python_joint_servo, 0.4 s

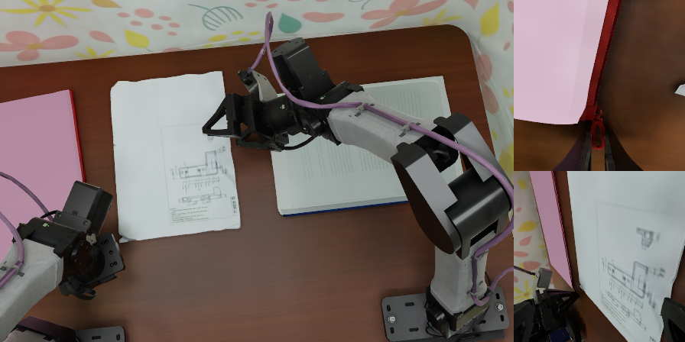R joints 29 115 66 -6 -48 44, 326 14 81, -3 83 -55, -1 -55 -83, 87. L joints -23 73 26 -45 2 -42, 127 247 13, -6 -2 -100, 32 -95 0, 8. Camera 12 -4 1018, 25 -3 -97, -10 -99 0
right.servo_j([0.502, 2.003, 1.144, -0.111, -0.839, 0.770])
right.gripper.move(0.087)
left.servo_j([-0.403, 1.271, 0.448, -0.793, 0.043, -0.733])
left.gripper.move(0.008)

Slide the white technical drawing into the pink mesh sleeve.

right.gripper.move(0.088)
left.servo_j([-0.467, 1.304, 0.528, -0.850, 0.042, -0.753])
left.gripper.move(0.000)
